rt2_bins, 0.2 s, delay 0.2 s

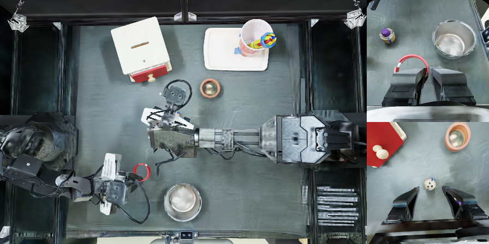R 81 39 56, 34 -13 -93, -36 -93 0, 61. L -111 129 146, -7 -71 -70, -100 9 1, 3. Camera 3 -6 849, 8 1 -100, 0 -100 -1

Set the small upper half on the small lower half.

0 128 128 129 128 128 128 0 128 128 128 128 128 128 255
